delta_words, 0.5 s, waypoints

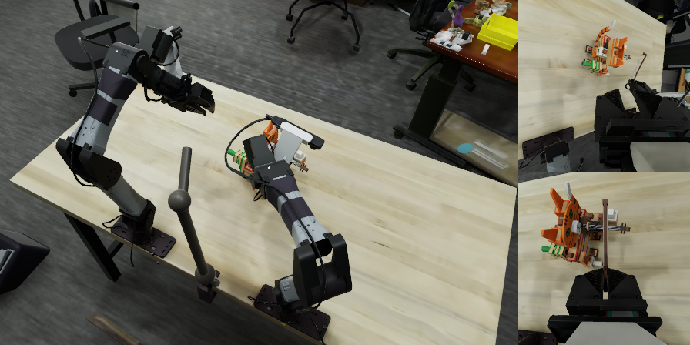R 56 882 706, 20 74 64, 87 16 -46, 8. L -137 719 806, 67 72 17, 72 -58 -39, 31. Camera 1064, 0 78 63, 100 0 0

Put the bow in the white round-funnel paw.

R right 42 down 24 near 4 tipaway 2 cw 10 tipright 12 close 8 L left 7 up 4 away 1 tipaway 2 ccw 1 tipleft 1 open 1
